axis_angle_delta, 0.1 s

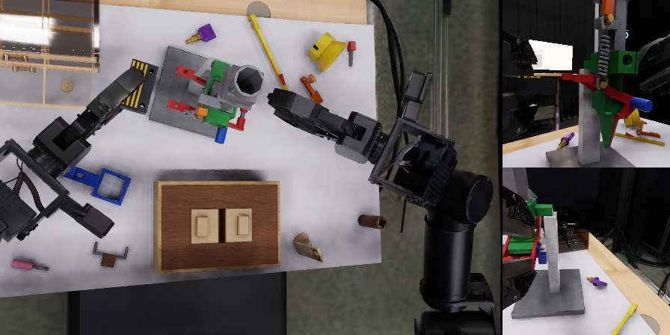R 420 -58 196, 45 76 -46, -13 -46 -88, 27. L 443 157 185, 71 -70 -6, -6 3 -100, 18. Camera 292 202 876, 4 -30 -95, -1 -95 30

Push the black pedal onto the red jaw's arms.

right position: 0.0 0.0 0.0; rotation: -0.55 -0.02 -0.84 0.1; gripper: 2.6
left position: 0.5 -0.7 0.5; rotation: -0.17 -0.98 0.02 2.5; gripper: 0.0
